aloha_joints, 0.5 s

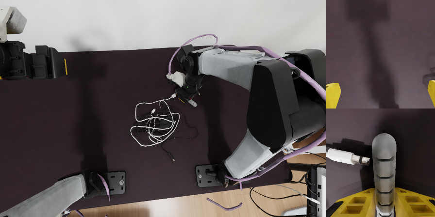R joints 17 110 71 -50 -1 -28, 330 -132 12, 1 1 -100, 70 -71 0, 18. L joints 13 78 97 -83 5 11, 276 278 292, 44 1 -90, 2 -100 0, 94. Camera 58 8 553, 37 -6 -93, -7 -100 3
[0.222, 1.362, 1.690, -1.453, 0.090, 0.184, 1.00, 0.290, 1.928, 1.246, -0.872, -0.009, -0.494, 0.19]

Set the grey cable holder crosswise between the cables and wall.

[0.222, 1.362, 1.690, -1.453, 0.090, 0.184, 1.00, 0.292, 1.935, 1.323, -0.976, -0.003, -0.501, 0.12]
